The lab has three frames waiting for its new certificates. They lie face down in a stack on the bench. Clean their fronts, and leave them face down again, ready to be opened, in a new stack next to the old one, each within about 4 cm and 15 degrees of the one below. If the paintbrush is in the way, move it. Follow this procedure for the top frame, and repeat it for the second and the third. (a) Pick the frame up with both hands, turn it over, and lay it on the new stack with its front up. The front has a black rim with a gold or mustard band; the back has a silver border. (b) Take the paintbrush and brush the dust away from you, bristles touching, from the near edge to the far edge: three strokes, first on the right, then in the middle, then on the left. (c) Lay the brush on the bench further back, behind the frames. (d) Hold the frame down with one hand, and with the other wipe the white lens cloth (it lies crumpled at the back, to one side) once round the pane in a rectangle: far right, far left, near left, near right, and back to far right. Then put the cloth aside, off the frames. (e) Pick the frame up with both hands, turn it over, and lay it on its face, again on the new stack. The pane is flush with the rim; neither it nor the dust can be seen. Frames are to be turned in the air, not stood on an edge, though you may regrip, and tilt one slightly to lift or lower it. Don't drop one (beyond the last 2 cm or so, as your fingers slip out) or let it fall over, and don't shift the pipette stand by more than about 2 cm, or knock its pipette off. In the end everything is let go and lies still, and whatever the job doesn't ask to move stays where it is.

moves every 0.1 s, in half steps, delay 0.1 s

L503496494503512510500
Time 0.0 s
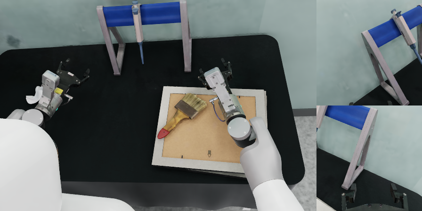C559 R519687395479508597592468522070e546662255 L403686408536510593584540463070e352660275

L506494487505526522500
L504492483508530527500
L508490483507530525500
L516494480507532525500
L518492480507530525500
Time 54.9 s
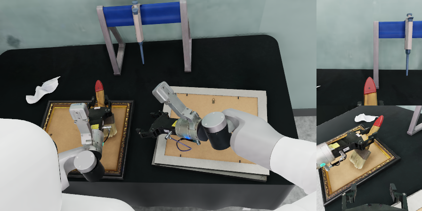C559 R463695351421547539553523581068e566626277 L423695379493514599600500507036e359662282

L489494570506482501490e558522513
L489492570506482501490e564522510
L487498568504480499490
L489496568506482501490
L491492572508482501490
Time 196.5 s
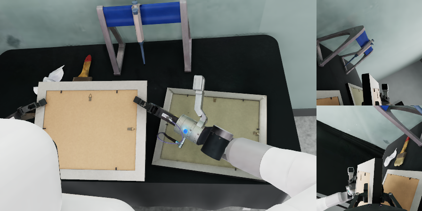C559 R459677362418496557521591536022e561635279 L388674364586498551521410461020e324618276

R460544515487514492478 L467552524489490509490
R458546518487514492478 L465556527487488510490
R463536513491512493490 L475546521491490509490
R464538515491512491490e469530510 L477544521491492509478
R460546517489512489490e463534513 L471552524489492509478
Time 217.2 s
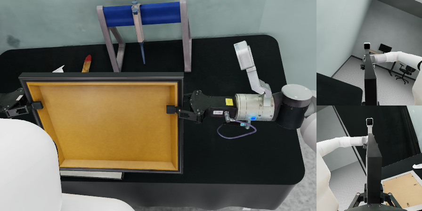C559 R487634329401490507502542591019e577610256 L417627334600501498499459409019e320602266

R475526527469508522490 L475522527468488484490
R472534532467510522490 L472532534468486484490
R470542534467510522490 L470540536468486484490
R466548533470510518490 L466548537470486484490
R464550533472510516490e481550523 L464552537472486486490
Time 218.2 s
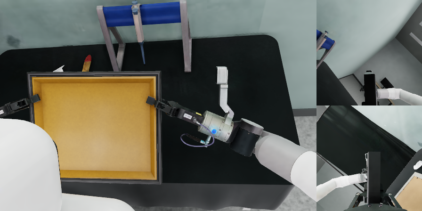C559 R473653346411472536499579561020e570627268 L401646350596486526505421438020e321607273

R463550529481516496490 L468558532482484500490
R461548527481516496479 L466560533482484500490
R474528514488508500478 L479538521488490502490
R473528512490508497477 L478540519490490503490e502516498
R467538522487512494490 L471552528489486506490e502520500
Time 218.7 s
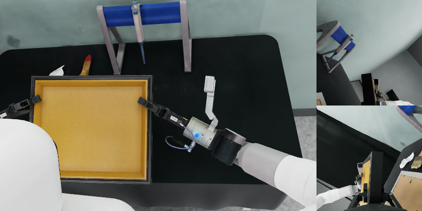C559 R466664353416481551509588547023e566633271 L394658357592491539512414450022e322610275

R459546524483514492490 L466564531485482506490
R472526514491508495490 L480540519490490503490
R471526512491508495490 L480536517491492505490
R466538521489512491490 L473550526489488507490
R462540519487512490474 L469554526489486507490
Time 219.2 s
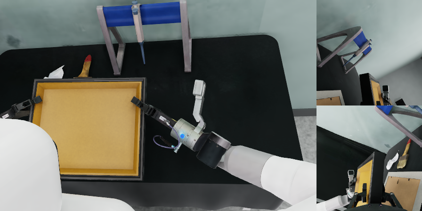C559 R459674359422493562520592535027e562637275 L387670364587500550522411461025e323614276

R462540521489512489473 L471556526489488507490
R461544523489512489473e470532514 L471558526487488508474
R468532520491510491490e473528510 L478548519489492507474
R469530522491510491490 L480548519491492505473
R465536527491510489490 L477556523489492507490
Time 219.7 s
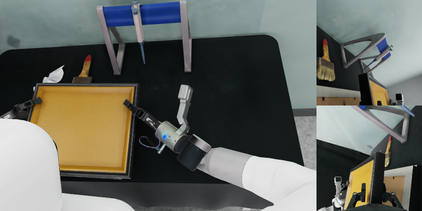C559 R451686364429510570532592520031e556643279 L378683371580511559533410472029e324617278

R472520520495506495490 L488542514493494505490
R472518520495506495490 L488540514493496505490
R467528524493510491490 L481552521489494506490
R459532527493510491490 L475560523489492506490
R461530527495508493490 L479556523491494505490
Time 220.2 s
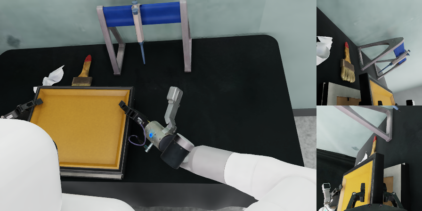C559 R445697369437523574542590508034e549647284 L371694377574521563540410482031e326622281

R474512517 L492536513492496503490
R481498507494502487514 L506518501492498515514
R484492500489500475500 L515508494489500528506
R484490498494498472509 L511506494496502531511
R494502501498498470500e489488522 L502508502504500530506
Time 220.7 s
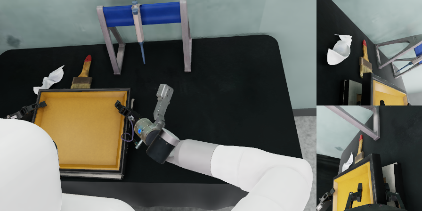C559 R442703372445539574556583498045e543647289 L368703379567538564555417491041e326621281

R500504500500500470500e488490520 L494512501503500520500
R506500501500500470500 L488506502501500510500
R508494501502498484500 L482502504
R510490501 L478498505
R516494500 L478496503
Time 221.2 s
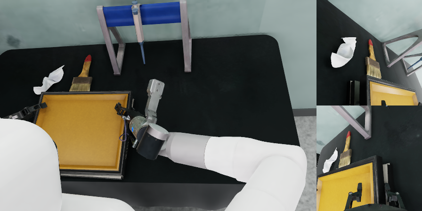C559 R444705372455551573573568497046e542644294 L366705379561546564566426490045e325619280

R518496500 L482498502e499508494
R510496501 L488498504e499508494
R512486500 L488488504
R514476498 L486482500
R512480502 L488484502
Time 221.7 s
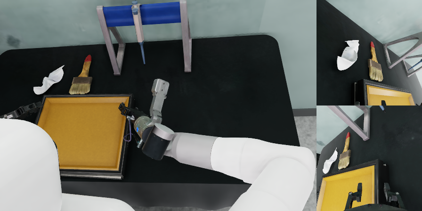C559 R447704371455551573573568497046e545642292 L362704379561546564566426490045e325619279

R504490503 L496492502
R500494502
R500496502
R500496502
R500496502
R500496502
R498496502
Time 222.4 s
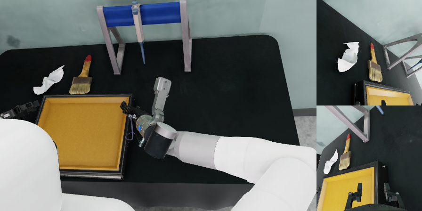C559 R448702371455551573573568497046e546641292 L361702379561546564566426490045e325618279

hold
hold
hold
R500490498505492495523 L501472508499500510524
R500482498509484493523 L500442514499500522524
R504482498511480491516 L501422520503500524516
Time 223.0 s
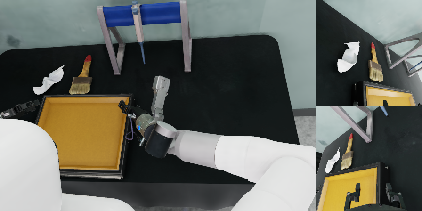C559 R448700371453550573574567502059e547640292 L361700380559550564570429491059e324616278

R507484495511480491500 L521440534503500526500
R507484493511480491500 L538460545502500528500
R507486495509482491500 L546466546501502524500
R507486493509482493500 L551480548501502520500
R509486491511482493500 L555494551503502522500
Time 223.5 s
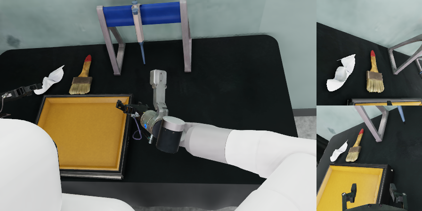C559 R449695370444547568577560522068e551635292 L366689390544562564585448492068e323612278

R511490491509482491500 L563498552503502522500
R507494493505488493500 L547498534500502514500
R509492493507488495500 L545502534500502512500
R510492487509484493500 L544512545500500518500
R515492488509484491500 L559514551501500520500
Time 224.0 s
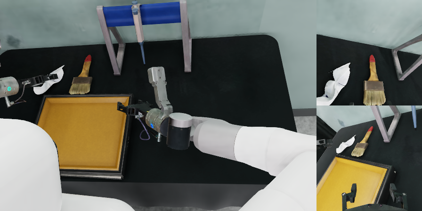C559 R450692368437545563575554538068e555630291 L377690400533569564593463492068e328618288

R509492491505488493500 L543510535500500514500
R511494489507488493500 L541518533500502516500
R514492482509482493500 L537528539501500524500
R518492480509480491500 L556532543499502526500
R513496490505490495500 L538518525498502514500
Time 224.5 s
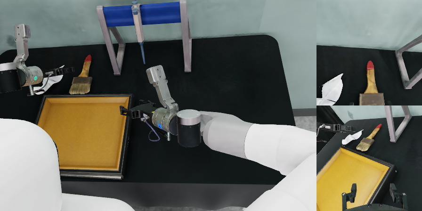C559 R453690364431544557572545553068e559626289 L387695411519574565598481492068e338624300

R516494484509486493500e516492484 L527526521499500520500e540526531
R521492473513476490500 L517540522500498532500e553530535
R520494483507486493500 L532534512499502520500
R520496481507486493500 L514516502499500506500
R518494471511480491500 L494502501
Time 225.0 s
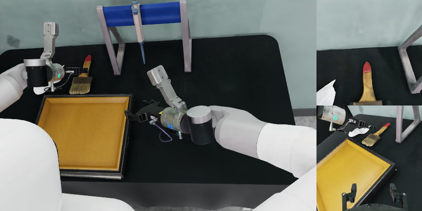C559 R456687360425544550565536566068e563622285 L394702416506577564600499491068e349629309

R523496477509484491500
R518496482507488493500
R516500484505490495500
R514500484503490496500
R512500486503492496500
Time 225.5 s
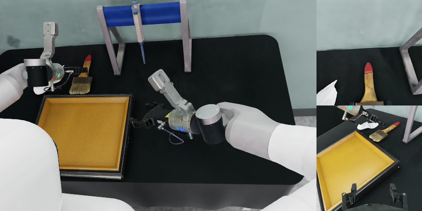C559 R460686354422545543558527577068e566619282 L394701416505576564600500492068e349629309

R511500489503494496500
R510502487504494498500
R510500487504492498500
R507502493
hold
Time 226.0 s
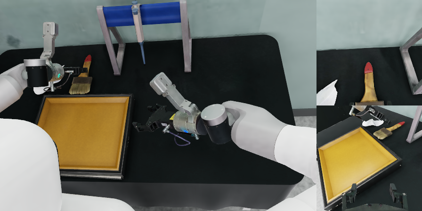C559 R462686351420546539553523582068e568617280 L394702416505576564600500492068e349629309

hold
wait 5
L504504530
L506508560
L507504552
L504518548
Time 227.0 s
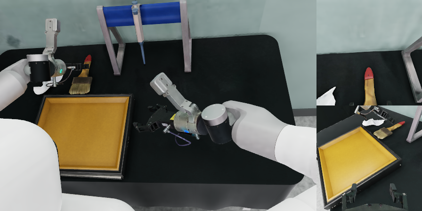C559 R463686351420546539553523582068e568617280 L394703422506577564600499492068e355630313

L503538552
L503532540
L503540524
L501558520
L501552510
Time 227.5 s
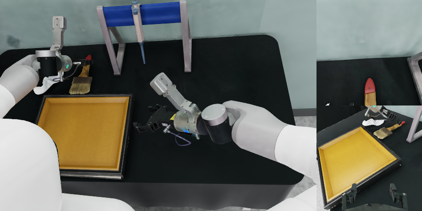C559 R463686351420546539553523582068e568617280 L395711432506576565600499492068e367632319

L500532500498500502483
L500516500500502502483
L500508500500502502460
L500504500500500500460
L502500500500500500460
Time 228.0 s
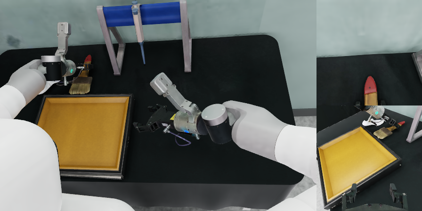C559 R463686351420546539553523582068e568617280 L395717433505576564600500492040e374634320

L502502500500500500465
L502502500500500500465
L502502500498500500465
L503472496490514499490
L505440491482528500490
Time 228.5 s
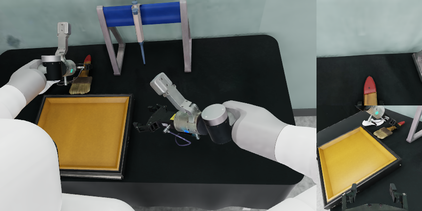C559 R463686351420546539553523582068e568617280 L395717432507578563599499490036e373633320

L499414490482532500490
L502408486484532498490
L509408464485530496490
L515408448485530496490
L510444466494518497490
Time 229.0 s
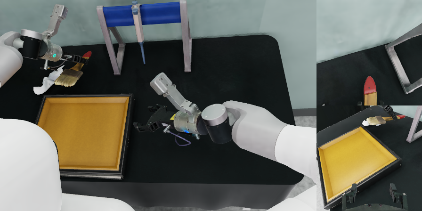C559 R463686351420546539553523582068e568617280 L399699424525587543593492463036e365621322

L499476496e487498494
hold
hold
hold
hold
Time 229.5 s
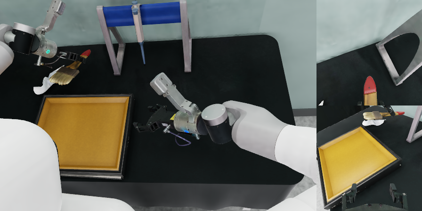C559 R463686351420546539553523582068e568617280 L399694422527587541591491459036e359618320

hold
L513474462498510496490
L526450424495518493490
L526446422499514492490
L524460434501508494490
L526472436501508494490
L517484457501504496490
